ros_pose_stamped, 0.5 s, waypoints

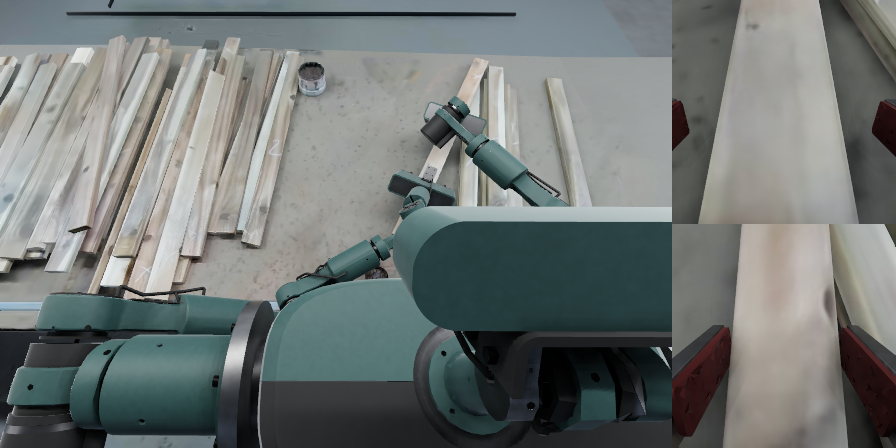R 690 -242 43, 55 -28 -79, -45 -89 1, 49. L 495 -144 39, 68 -35 -64, -45 -89 1, 86. Camera -2 105 759, 45 0 -89, 0 -100 0
right_pose: {position: {x: 0.6896, y: -0.2418, z: 0.0431}, orientation: {x: 0.920, y: -0.218, z: 0.316, w: 0.078}}
right_gripper: {position: 0.0488}
left_pose: {position: {x: 0.4950, y: -0.1443, z: 0.0388}, orientation: {x: 0.881, y: -0.210, z: 0.412, w: 0.102}}
left_gripper: {position: 0.0859}

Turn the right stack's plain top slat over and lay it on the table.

right_pose: {position: {x: 0.6897, y: -0.2419, z: 0.0430}, orientation: {x: 0.919, y: -0.217, z: 0.319, w: 0.080}}
right_gripper: {position: 0.0056}
left_pose: {position: {x: 0.4962, y: -0.1441, z: 0.0403}, orientation: {x: 0.881, y: -0.210, z: 0.412, w: 0.102}}
left_gripper: {position: 0.0064}
